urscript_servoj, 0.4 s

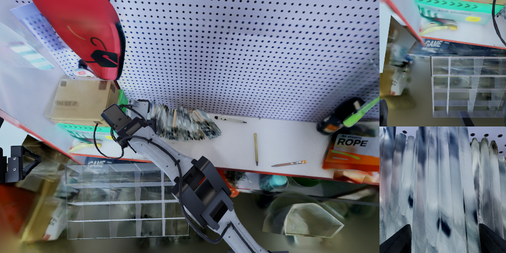R joints 44 143 125 -43 30 41, 480 122 66, 65 -6 -75, -9 -100 0, 60. L joints 34 84 103 -87 15 31, 266 358 297, 45 -1 -89, 0 -100 1, 98. Camera 108 -30 706, 48 -2 -88, -5 -100 0
servoj([0.7717, 2.4905, 2.1762, -0.7434, 0.5254, 0.7190]) # right
rq_move(100) # right
servoj([0.6004, 1.4628, 1.8040, -1.5249, 0.2665, 0.5426]) # left
rq_move(0) # left

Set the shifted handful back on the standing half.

servoj([0.7966, 2.4015, 2.1403, -0.8154, 0.5299, 0.7486]) # right
rq_move(101) # right
